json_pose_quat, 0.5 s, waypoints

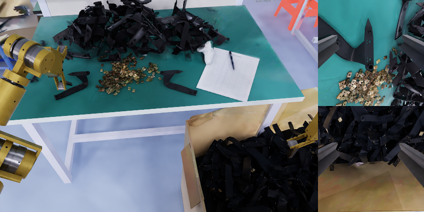R 428 -474 -54, -1 -1 -100, 0 -100 1, 90. L 784 385 69, 62 -4 -78, 78 -5 63, 91. Camera 9 50 739, 65 -2 -76, -4 -100 -1
{"right": {"position": [0.428, -0.474, -0.054], "rotation": [0.003, 1.000, 0.001, -0.004], "gripper": 0.090}, "left": {"position": [0.784, 0.385, 0.069], "rotation": [0.240, 0.689, 0.644, 0.229], "gripper": 0.091}}

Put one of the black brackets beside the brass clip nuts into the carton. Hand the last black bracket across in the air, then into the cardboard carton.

{"right": {"position": [0.540, -0.335, -0.027], "rotation": [-0.111, 0.969, -0.176, 0.130]}, "left": {"position": [0.786, 0.385, 0.065], "rotation": [0.238, 0.690, 0.644, 0.229]}}
